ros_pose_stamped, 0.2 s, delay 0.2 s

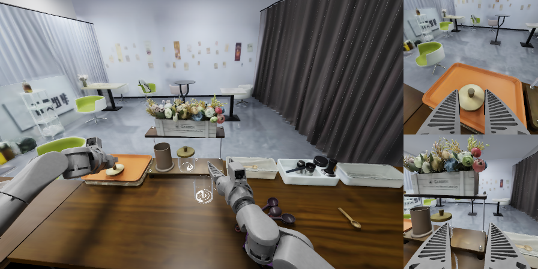R 606 -46 188, 98 18 -10, 18 -98 -1, 86. L 702 483 136, 77 27 -58, 32 -95 0, 55. Base. Camera 54 22 609, 89 1 -46, 0 -100 -2
right_pose: {position: {x: 0.6056, y: -0.0463, z: 0.1882}, orientation: {x: -0.739, y: -0.067, z: -0.667, w: 0.064}}
right_gripper: {position: 0.0857}
left_pose: {position: {x: 0.7015, y: 0.4827, z: 0.1358}, orientation: {x: -0.876, y: -0.145, z: -0.454, w: 0.077}}
left_gripper: {position: 0.0552}
base: {forward: 0.0000, left: 0.0000, turn_left: 0.000}

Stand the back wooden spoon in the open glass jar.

right_pose: {position: {x: 0.6131, y: -0.1155, z: 0.2519}, orientation: {x: -0.759, y: -0.063, z: -0.645, w: 0.064}}
right_gripper: {position: 0.0620}
left_pose: {position: {x: 0.7017, y: 0.4828, z: 0.1359}, orientation: {x: -0.875, y: -0.145, z: -0.455, w: 0.077}}
left_gripper: {position: 0.0561}
base: {forward: -0.0001, left: 0.0001, turn_left: 0.000}
